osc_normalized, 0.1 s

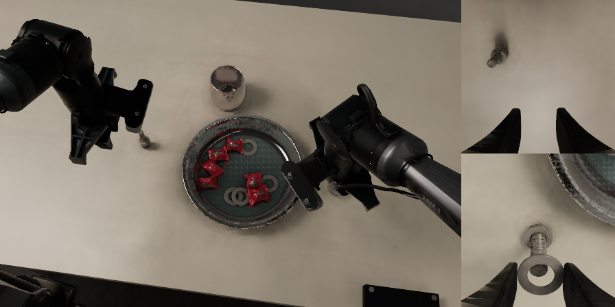R 268 -169 98, 14 -18 -97, 82 57 1, 35. L 274 228 132, -1 0 -100, -100 4 1, 27. Camera -13 -19 741, 42 6 -91, 13 -99 0

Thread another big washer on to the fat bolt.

[0.000, 0.000, 0.000, 0.000, 0.000, 0.000, 0.43, 0.000, 0.000, 0.000, 0.000, 0.000, 0.000, 0.46]
